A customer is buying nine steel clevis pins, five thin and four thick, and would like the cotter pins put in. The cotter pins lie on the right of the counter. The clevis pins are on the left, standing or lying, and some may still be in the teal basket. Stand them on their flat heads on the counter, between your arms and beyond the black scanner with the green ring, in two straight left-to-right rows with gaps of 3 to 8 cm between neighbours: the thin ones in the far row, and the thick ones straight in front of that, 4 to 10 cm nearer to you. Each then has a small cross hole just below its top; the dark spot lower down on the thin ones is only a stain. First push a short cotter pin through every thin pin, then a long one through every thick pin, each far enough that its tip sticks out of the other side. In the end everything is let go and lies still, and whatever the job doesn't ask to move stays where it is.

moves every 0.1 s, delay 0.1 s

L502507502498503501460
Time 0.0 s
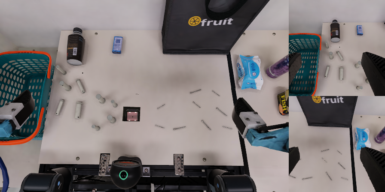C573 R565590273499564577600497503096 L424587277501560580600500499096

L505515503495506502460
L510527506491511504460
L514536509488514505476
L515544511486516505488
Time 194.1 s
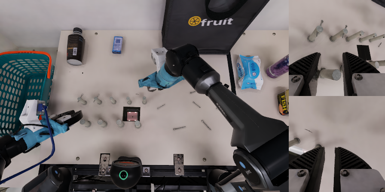C573 R511652302481598505595517528015 L440651279550566556584447487032

R541504488500484497500
R540504489500484497500
R540504489500485496500
R541505488500484496500
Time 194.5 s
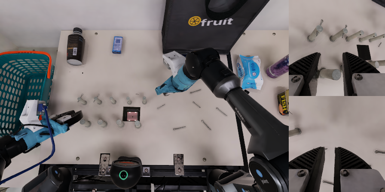C573 R525653298483599503589514544015 L440651279550566556584447487032

R541505488501484496500
R543506488500484495500
R543506488500484495500
R539506488500485495500
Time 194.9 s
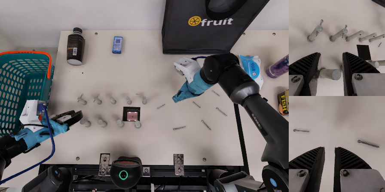C573 R538654295487599502581510558015 L440651279550566556584447487032

R536507488499486495500
R532509489497487496500
R529509489497489497500
R519506492497493498500
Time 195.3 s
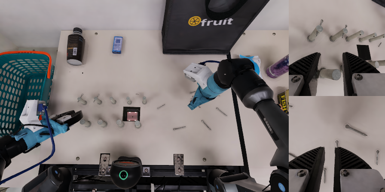C573 R549656292491600500571506570015 L440651279550566556584447487032

R513508493496495498500
R510510494496496499500
R510512493495496499500
R510513493495497499500
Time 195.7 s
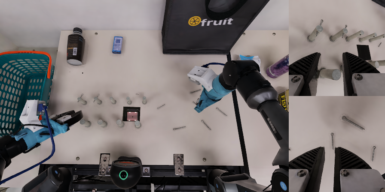C573 R554658290493600499567506574015 L440651279550566556584447487032

R508511495495497499500
R506511496496498500500
R504512497497499500500
R502513498
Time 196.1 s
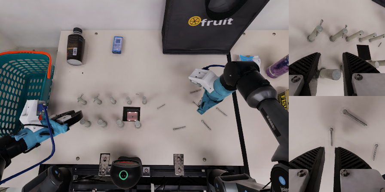C573 R556660289494600495565508576015 L440651279550566556584447487032

R502513498
R501510500
R501508500
R501506500
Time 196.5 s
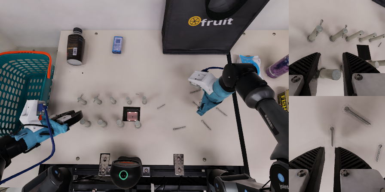C573 R556662288494600494565508576015 L440651279550566556584447487032

R501505500
R501505500
R501505500
R501504500
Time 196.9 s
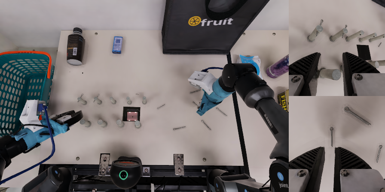C573 R556663288494600494565508576015 L440651279550566556584447487032

R501502500
hold
hold
hold
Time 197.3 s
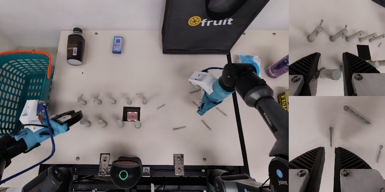C573 R557664288494600493565509576015 L440651279550566556584447487032

hold
R493503504
R488506509
R489505509
R488504511
R488505510
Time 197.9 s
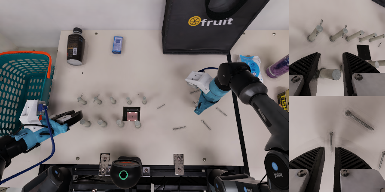C573 R555666289495600492564510576015 L440651279550566556584447487032

R488506510501501500500
R491503509
R494503507
R496503506
